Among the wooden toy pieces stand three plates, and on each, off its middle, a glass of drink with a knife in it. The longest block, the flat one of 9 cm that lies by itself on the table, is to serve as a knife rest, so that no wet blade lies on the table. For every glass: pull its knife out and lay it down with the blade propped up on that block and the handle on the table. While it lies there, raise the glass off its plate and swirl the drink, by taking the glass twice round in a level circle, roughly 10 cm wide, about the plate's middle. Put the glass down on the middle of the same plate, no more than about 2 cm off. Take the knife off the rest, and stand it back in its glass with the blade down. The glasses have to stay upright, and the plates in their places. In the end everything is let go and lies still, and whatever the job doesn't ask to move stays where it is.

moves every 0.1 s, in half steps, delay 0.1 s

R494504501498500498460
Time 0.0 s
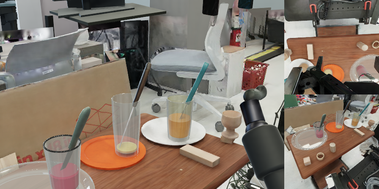C521 R529526391499600501430500428087e614445307

R487508503497500497460
R468518507494498492460
R453524510492498492469
R442530512490498490478
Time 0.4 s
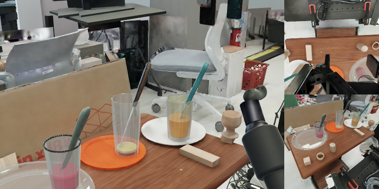C521 R524529392503600498431500428057e608443313

R440528513490498490488
R440526513490498490500
R438526513490498490500
R440526513487500487500
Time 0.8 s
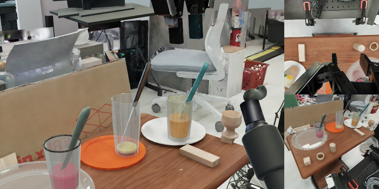C521 R512536395510599491432500426044e594441326

R440526511485500484500
R438526511484498482500
R438524511484498482500
R440524513482498480500
